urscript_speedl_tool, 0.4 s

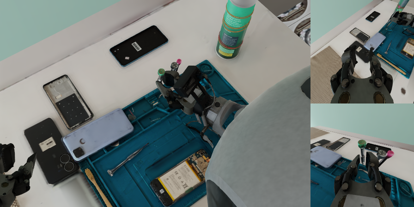R 15 781 495, -81 4 58, 57 -8 81, 17. L -267 700 263, 24 42 87, 96 -1 -26, 34. Camera 858, 0 88 48, 100 0 0

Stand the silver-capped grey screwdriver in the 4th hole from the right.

speedl(in_tool([0.006, -0.027, -0.078, 0.23, -0.26, 0.00]), a=5) # right
rq_move(208) # right
speedl(in_tool([0.000, 0.000, 0.000, 0.00, 0.00, 0.00]), a=5) # left
rq_move(183) # left
